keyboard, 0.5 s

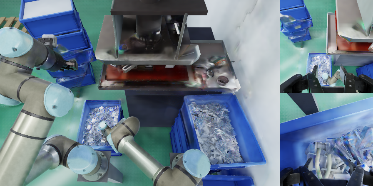R -323 1583 435, 4 99 -14, -96 8 27, 76. L -327 528 465, 0 87 49, 100 0 -1, 52. Camera 837, -1 85 53, 100 2 0

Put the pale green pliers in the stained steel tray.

R> d1 f4 x1 L> x1
